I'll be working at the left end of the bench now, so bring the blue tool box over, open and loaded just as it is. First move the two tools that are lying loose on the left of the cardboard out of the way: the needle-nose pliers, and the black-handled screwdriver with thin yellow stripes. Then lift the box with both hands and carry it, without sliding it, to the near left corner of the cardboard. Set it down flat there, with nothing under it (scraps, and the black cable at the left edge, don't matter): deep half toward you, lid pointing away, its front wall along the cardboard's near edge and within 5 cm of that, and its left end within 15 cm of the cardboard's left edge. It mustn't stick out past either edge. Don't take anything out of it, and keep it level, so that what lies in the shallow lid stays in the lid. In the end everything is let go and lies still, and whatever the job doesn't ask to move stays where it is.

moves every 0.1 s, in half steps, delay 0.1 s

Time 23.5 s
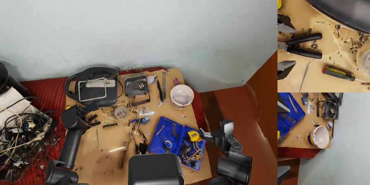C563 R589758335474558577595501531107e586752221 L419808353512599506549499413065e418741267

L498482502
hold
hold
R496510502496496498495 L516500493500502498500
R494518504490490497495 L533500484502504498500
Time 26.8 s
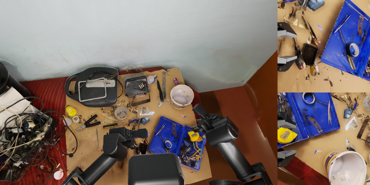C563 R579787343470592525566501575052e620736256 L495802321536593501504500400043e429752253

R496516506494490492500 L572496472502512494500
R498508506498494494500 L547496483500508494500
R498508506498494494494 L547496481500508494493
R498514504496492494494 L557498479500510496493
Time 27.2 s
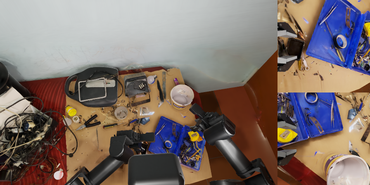C563 R579789344472594521562501579048e620734260 L506802316539592499498500400042e434753253

R496514506496492492500 L572498472500512494495
R498508504498494494500 L549496483500508496500
R498508504498494494495 L547496483502508496495e513500513
R500514506496494494495e491502517 L557498479502510496500e519500517
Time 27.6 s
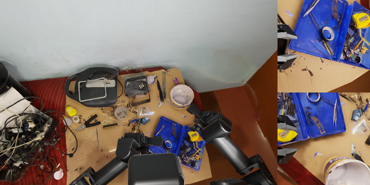C563 R578792344475595517558500581043e620733264 L517802311542591496491499400036e439754253

R496516506496492492500e489502519 L568496472500512494500
R494510504496494496500 L547496483500508496500
R494508504496494496494 L547496483500508496500
R496512506498492494494 L559498481500510496500
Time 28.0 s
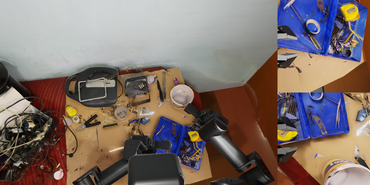C563 R578794345479597513554501584038e619733267 L528802307544590493485499401032e444755256

R494516506498490492500 L573496474500512494500e531498522
R498510504498494494500 L547496483502508496500e515496523
R496508504498494494494 L543496487502508496493
R496512506496492492494 L557496481500510494493
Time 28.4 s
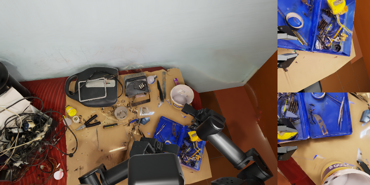C563 R577797346482598510550500587033e618732270 L539801302546588490479500402031e449754258

R494516506496492492500 L569496474500512494495
R494510506498494496500 L549496483500508496500e523494523
R494508504498494496494 L539496486500508498500e515492525
R498508504498494496494 L532496492502506498500
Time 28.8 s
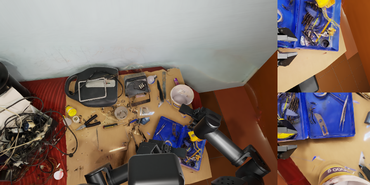C563 R576800346486599507546500589027e617731273 L550801297548586485472499404026e454754260

R496508504498496496500 L533496490500506496500
R498506504500496496500 L527498490
R496506502 L524500493500504500500e509492520
R498504502498498498500e490508503 L520498495e505492524
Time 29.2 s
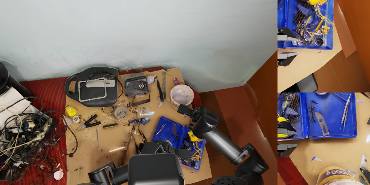C563 R576801347488599505543500590023e616731275 L555801295549585483469499405026e457753262

R498504502 L512496501502504500500
R496504500500498498500 L512498499
R500504500 L512498499
R498504500 L512498497500502498500
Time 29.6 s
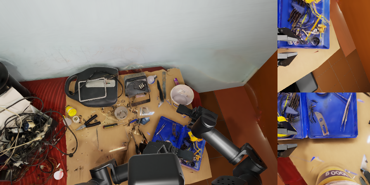C563 R576802347490599505542500591023e615732275 L558801294549585482467499406026e459752265

R498502502500498498500 L512498497e499492518
L510500499e497492522
L502498506
L500498504
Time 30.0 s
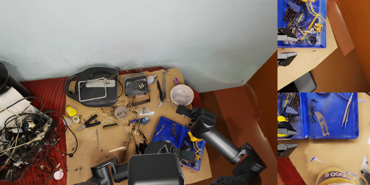C563 R575802347491599504541500591023e614732276 L560801293550585482466499406026e459752267

hold
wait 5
Re513478515
Re526454531
R508494506e530440536
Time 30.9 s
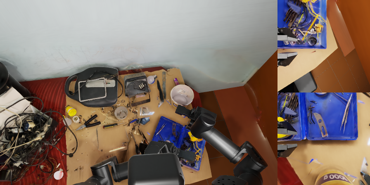C563 R575803347490599504541501591023e616729278 L560801293550585482466500406026e459751267

R506494506e526436539
R512496503e524430541
R520496505502500494500e525422543
R527494508504502492500e521416545
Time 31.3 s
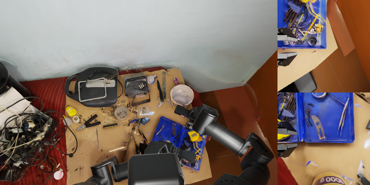C563 R572803346488599502540503592023e619721284 L560801293550585482466500406026e459751267

R522496507504504494500e517408547
R516500499e513392555
R514498499e508376564
R518496501502506498500e504368566
